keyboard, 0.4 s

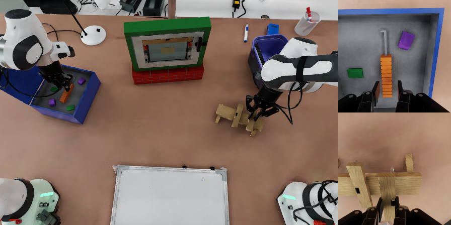R 362 831 320, -17 91 -39, 92 1 -39, 24. L -451 804 444, -3 99 -17, 96 -2 -26, 34. Camera 927, 1 93 38, 100 -1 0

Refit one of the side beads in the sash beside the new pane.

R> a62 r40 w10 i9 q2 l1 x23 L> a12 r60 s2 i1 q7
